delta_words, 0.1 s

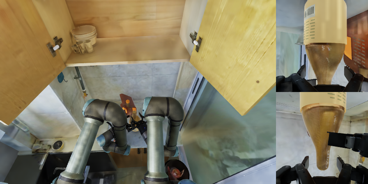R -44 901 587, -46 1 89, -89 0 -46, 68. L -71 958 592, 73 12 67, -68 1 73, 88. Camera 1123, -2 73 69, 100 3 0

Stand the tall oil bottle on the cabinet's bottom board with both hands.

R left 3 up 1 away 7 tipaway 0 L right 5 away 5 tipaway 0
